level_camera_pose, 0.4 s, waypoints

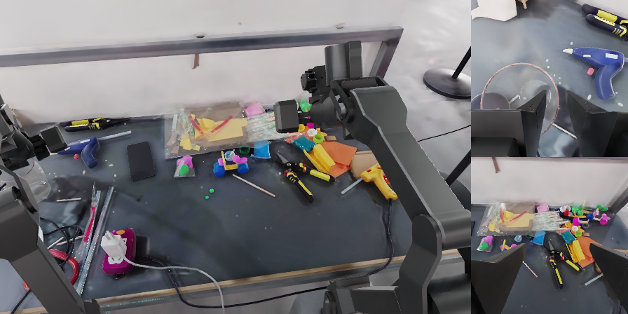R 161 429 513, -11 66 74, 99 -2 16, 86. L -531 588 520, -26 88 39, 82 -1 57, 25. Camera 699, 0 74 67, 100 0 0
R540607378489566574599498516086 L367647380474588539582499557025

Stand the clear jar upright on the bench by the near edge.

L367650380474588539582499557000
